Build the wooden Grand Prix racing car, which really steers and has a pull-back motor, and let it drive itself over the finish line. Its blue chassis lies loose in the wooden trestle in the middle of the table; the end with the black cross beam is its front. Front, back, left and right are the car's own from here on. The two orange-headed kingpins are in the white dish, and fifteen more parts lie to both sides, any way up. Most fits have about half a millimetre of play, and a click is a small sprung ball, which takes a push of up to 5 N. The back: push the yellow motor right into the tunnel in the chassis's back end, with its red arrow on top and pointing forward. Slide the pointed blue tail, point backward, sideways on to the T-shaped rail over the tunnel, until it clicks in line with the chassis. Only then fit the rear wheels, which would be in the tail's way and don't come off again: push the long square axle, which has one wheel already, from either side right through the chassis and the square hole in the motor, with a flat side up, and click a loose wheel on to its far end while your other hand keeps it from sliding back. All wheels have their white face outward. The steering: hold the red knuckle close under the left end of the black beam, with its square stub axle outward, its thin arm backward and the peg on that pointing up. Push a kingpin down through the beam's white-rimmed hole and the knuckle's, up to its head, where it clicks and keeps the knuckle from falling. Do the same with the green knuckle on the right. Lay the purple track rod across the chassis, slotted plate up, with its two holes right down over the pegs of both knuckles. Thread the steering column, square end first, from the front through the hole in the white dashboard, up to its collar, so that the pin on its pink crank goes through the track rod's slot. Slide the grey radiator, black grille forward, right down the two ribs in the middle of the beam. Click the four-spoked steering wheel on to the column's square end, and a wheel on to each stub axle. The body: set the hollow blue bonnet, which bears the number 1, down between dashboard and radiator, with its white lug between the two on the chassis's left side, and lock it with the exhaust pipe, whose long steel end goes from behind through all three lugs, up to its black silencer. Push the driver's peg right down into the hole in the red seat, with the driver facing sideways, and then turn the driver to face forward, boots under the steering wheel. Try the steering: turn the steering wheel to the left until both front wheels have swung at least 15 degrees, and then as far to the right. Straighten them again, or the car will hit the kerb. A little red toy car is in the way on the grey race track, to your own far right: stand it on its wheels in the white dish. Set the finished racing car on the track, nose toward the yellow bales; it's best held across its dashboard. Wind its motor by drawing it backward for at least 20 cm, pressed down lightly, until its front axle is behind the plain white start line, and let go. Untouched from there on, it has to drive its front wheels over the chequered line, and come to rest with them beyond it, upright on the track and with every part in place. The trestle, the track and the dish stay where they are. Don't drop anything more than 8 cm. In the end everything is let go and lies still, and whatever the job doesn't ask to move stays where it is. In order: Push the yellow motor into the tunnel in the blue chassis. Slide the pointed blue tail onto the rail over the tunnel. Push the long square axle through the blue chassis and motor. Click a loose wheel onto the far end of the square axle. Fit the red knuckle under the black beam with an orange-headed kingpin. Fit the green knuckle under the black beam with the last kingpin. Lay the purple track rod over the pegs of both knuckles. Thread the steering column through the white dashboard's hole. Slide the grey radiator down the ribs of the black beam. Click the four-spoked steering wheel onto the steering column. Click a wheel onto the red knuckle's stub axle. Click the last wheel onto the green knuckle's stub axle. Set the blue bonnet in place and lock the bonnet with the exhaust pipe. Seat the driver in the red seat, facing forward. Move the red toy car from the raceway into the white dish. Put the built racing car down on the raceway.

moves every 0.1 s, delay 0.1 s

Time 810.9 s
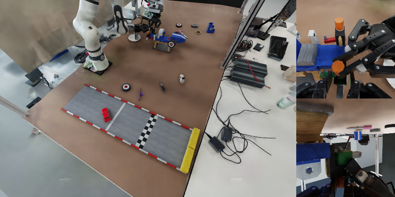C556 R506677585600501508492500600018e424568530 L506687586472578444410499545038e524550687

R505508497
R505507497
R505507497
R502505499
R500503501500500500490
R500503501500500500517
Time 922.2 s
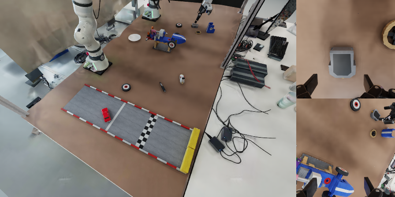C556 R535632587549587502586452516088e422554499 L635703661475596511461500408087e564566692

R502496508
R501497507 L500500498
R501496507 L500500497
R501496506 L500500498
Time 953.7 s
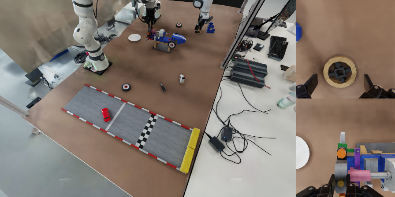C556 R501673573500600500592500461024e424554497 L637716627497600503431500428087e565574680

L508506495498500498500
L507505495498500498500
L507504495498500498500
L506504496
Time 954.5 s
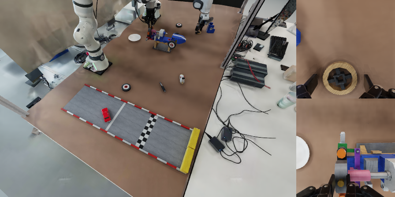C556 R501673573500600500592500461024e424554497 L639717626499600501431500428087e566576679

hold
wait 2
L499499500500500500460
L499499500500500500460
L499499500500500500460
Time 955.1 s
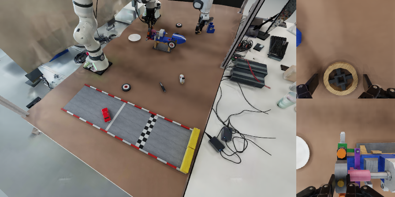C556 R501673573500600500592500460024e424554497 L639717626499600501431500428074e566576679

L499499500500500500460
L499499500500500500460
L499500500500500500460
L499500500500500500460
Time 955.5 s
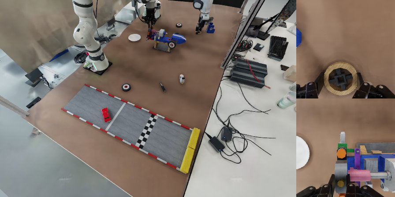C556 R501673573500600500592500460024e424554497 L640717626499600501431500428063e566576679

hold
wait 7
R500500500500500500514 L500485503
R500500500500500500512 L501470506
R500500500500500500512 L501466507
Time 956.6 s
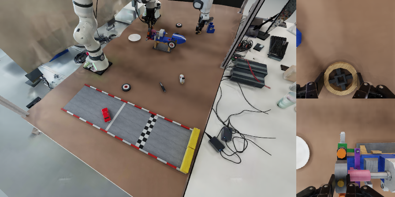C556 R501673573500600500592500460030e424554497 L640716625500600501431500428063e565575680

R500500500500500500506 L492457507501503499490
L481453507503505499490
L473450507505507499490
L475461508505506499490
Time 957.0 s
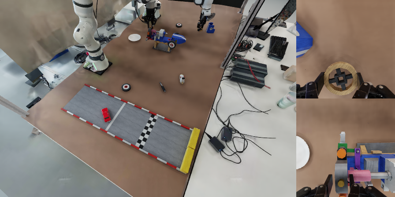C556 R501673573500600500592500460036e424554497 L640705624503600500429502430063e561569682

R500481500 L465459502507510497490
R500463500 L457456497508514494490
R503447495504496501540 L446453489510518491490
R503436487508492503540 L439450483510519489490
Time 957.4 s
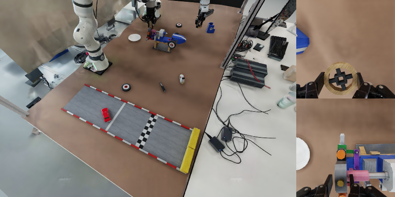C556 R502668574501600502592500460038e422553497 L631694619508600503420508441063e552562684

R504445481510488504540 L442455485509517490490
R503458478511487504540 L449462489508514491490
R501471480511486505532 L457468494507512491490
R497483486508489505524 L472478501506507493490
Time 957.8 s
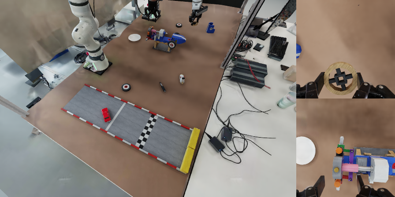C556 R506654569498599513595506470073e415550495 L615682610518598506412519457063e541555686

R497486487509488505515 L473479499505507493490
R498485488510488505506 L471479496505508492490
R500483486512486505500 L467476491505510491490
R499483488509489504500 L472479495505507492490
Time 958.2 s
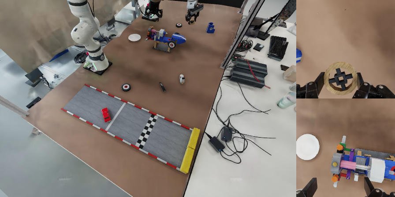C556 R507653565493597522597512480088e414549494 L607678605525597506409525467063e535553688

R501482488510489504500 L471478493504507492490
R501482488511488504500 L472478492504508491490
R502481486513486504500 L469477490504509490490
R502483489511489504500 L475481494504507491490
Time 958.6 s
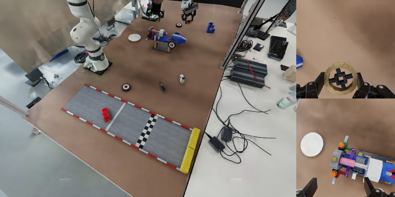C556 R509650561488595529598515491088e414549492 L597673599531595504408531477063e531551689

R503483489512489504500 L474480492503507491490
R504484490513488505500 L474479491503508490490
R505483489515486505500 L471478488503509489490
R505485492513488505500 L478481492503506491490
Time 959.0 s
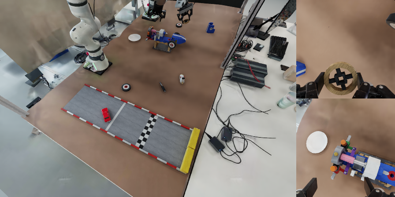C556 R511647555482592535598518501088e416550489 L588669593538593501408537488063e527550690

R506485492513488505500 L476480491502506491490
R506485493514487505500 L477479489501507490490
R507484491516486505500 L474478485501509488490
R506485494514489504500 L480481489501506490490
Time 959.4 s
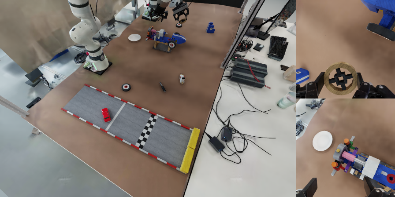C556 R513646551476588541597521513088e421552485 L579665587543590497410543497063e524549690

R508485492515489505500 L478481487501506490490
R507485491515488505500 L478479485500507489490
R508483490517486505500 L475477480500509488490
R507485493514489504500 L481479484500506490490
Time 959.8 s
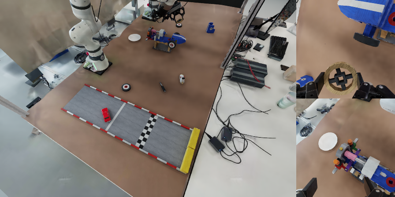C556 R515644546469582547594522524088e426555481 L569662581548587492413549506063e522549691

R509485492515488504500 L480479482499506489490
R508485491515487504500 L480478479499507489490
R509484488516486504500 L477477475498508488490
R508487490514489504500 L483480480499506490490
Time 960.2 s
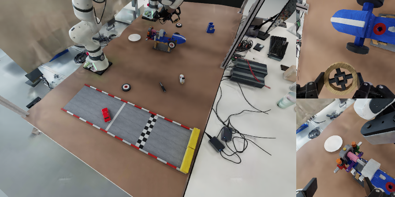C556 R517642543461576553591522535088e432559476 L560658575553584486417554514063e520549690

R509488487514488504500 L481481478498506490490
R509489485514487504500 L480482475498506489490
R510488483515485503500 L476481471497508488490
R509490487513488503500 L482485475497505490490
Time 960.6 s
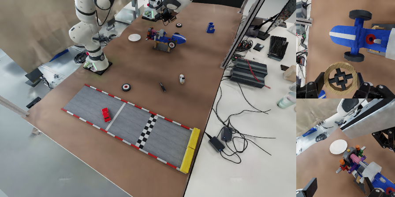C556 R519640538454568557587521545088e439565471 L552654569557580480423560521063e518549690

R510490485513488503500 L480486473497506491490
R510490484514487503500 L480486470497506490490
R510489482515485503500 L476484466496508490490
R510491487512488502500 L482487471496505491490
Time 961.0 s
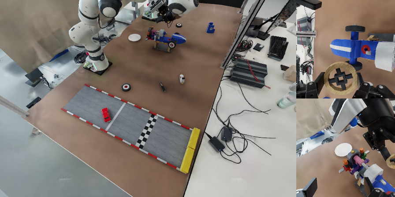C556 R521638533446560559581519555088e446573467 L543651562559576472429565527063e516550688

R510493487513487502500 L480487470496506491490
R510494487513486502500 L479487468495506491490
R510493484515485502500 L475485464494508490490
R510494488512488502500 L481488470495505492490
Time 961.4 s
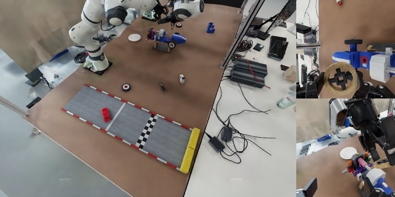C556 R523637528439553559575515565088e453583466 L534649555560572464436570532063e515551685

R506498489512488502500 L480488468495505492490
R502502489513488502500 L478488465494506491490
R498503488514487502500 L475487460493507491490
R499502492511489501500 L480490467494505492490
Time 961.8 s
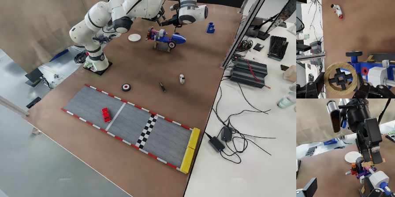C556 R524637523432544558568511572088e458593466 L526646547560567456443574535063e514552681

R496503500508492500500 L481492467495504493490
R493503507506494499500 L484492468495503494490
R489502510504495498500 L485492467495502495490
R487501510503495498500 L487492469495501495490
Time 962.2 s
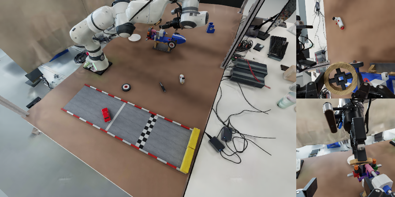C556 R523640523429540558565509575088e461598467 L519646541559564450448577537063e513555677

R487501509502496497500 L489493472495501496490
R489500506502497497500 L495493478495499496490
R491498503502497497500 L498494481495499497490
R493497501502498497500 L500494482496498497490
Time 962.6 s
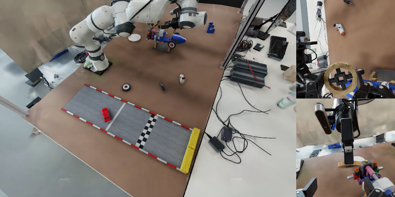C556 R521641525428539557564508576088e460597466 L515646536559562448450578537063e512557673

R494497501502498497500 L499494482496498497490
R495497502501498497500 L499495482496498497490
R495497502501498497500 L498495482496498497490
R496497502 L499495482496498497490
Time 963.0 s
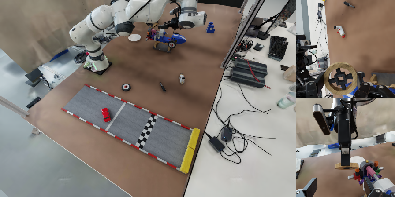C556 R520640525428540556564507577088e460596466 L513647534558562447451579537063e512558671

R497498501 L500495484496498497490
L502494486496498497490
L503493488496497497490
L504492490496497497490
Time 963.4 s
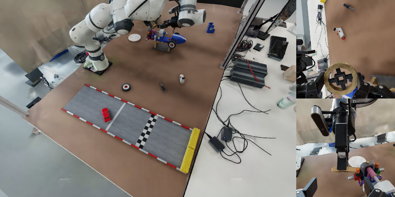C556 R519640525428542555563506578088e459593466 L512648532558561447451579538063e511559670

L505492491496497497490
R501499502 L505492491496497497490
R501499502 L505492491496497497490
R501499502 L504494492497498498490
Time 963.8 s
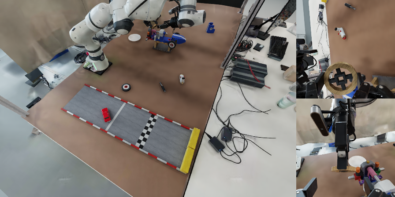C556 R519640525428541556563505577088e459593466 L513646531560559447452580535063e511560669

L502496495
L502499497
hold
hold
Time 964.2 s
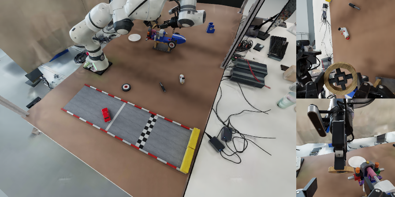C556 R519640525428541556563505577088e459593466 L513645529561558446453581533063e511561668

hold
hold
hold
hold
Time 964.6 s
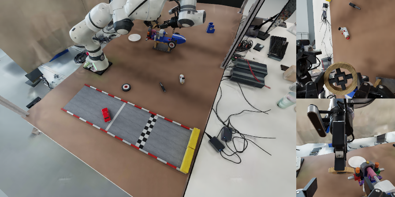C556 R519640525428541556563505577088e459593466 L513646529561558446452581533063e511561668

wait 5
R495504504
R488508508
R482510512
R477510512
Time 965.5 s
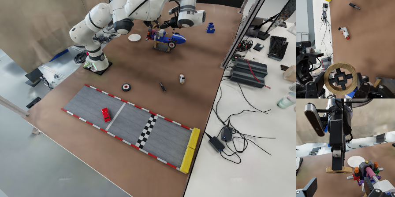C556 R519642528428541556564506577088e458592466 L513646529561558446452581533063e511561668

R475507509
R478504504
R480503502
R481502501
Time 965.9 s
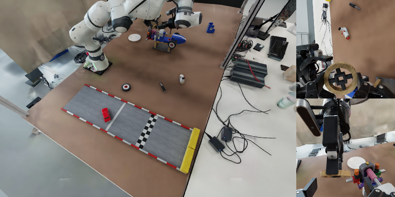C556 R515644531428540556564507577088e456589465 L513646529561558446452581533063e511561668

R482502502
R483502502
R483502503
R483502503
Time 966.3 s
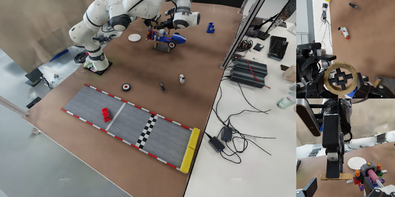C556 R513645532428540556564507577088e455587464 L513646529561558446452581534063e511561668

R485501502
R488500500
R490499498
R491498498
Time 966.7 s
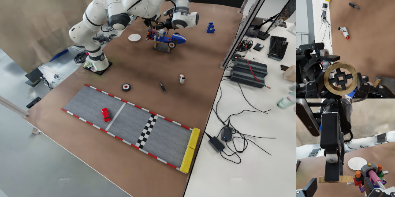C556 R511646533428540556564507577088e454585464 L513646529561558446453581534063e511561668

R491498498
R491498498
R492498498
R494499499500500500460
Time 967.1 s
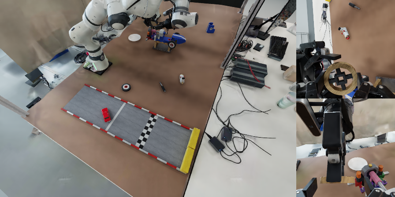C556 R510646533428540556563506577088e453584464 L513645529561558446453581534063e511561668

R497499500500500500460
R499500500500500500460
R500500501500500500460
R501500501500500500460
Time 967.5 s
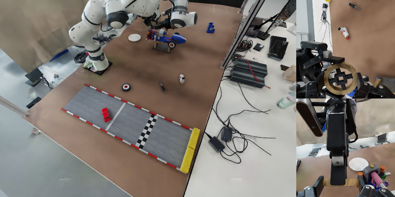C556 R509646533428541556563506577064e452583463 L513646530561558446453581534063e511561668

R501500500500500501460
R501500500500500501460
R501500500500500501460
hold
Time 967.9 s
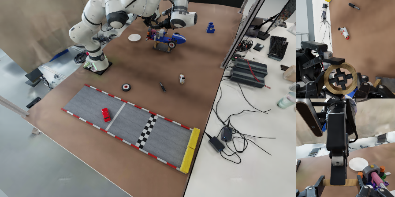C556 R509646533428541556563506577064e452583463 L513646530561558446453581534063e511561668

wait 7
L500499500500500500516
L500499500500500500516
L500499500500500500516
L500499500500500500511
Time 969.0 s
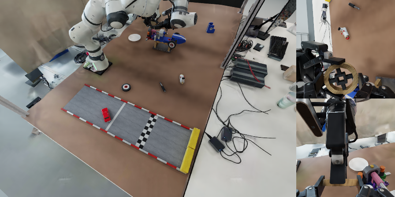C556 R509646533428540556564506577064e452583463 L513645530561558446453581534078e511560668

hold
R501498500
R500498500
hold
